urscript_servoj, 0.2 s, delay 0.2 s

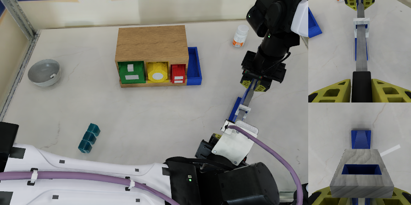R joints 11 102 85 -73 0 42, 323 -243 120, 0 0 -100, -50 -87 0, 15. L joints -87 102 67 -11 -45 -35, 144 -134 150, 73 -45 -51, -53 -85 -1, 21. Camera -41 14 619, 54 4 -84, -1 -100 -5
servoj([0.1958, 1.7853, 1.4853, -1.2701, 0.0030, 0.7275]) # right
rq_move(214) # right
servoj([-1.5143, 1.7748, 1.1712, -0.1872, -0.7843, -0.6046]) # left
rq_move(198) # left

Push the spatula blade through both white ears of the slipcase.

servoj([0.1958, 1.7853, 1.4853, -1.2700, 0.0029, 0.7288]) # right
rq_move(255) # right
servoj([-1.4751, 1.8398, 1.2279, -0.1494, -0.7829, -0.5748]) # left
rq_move(255) # left
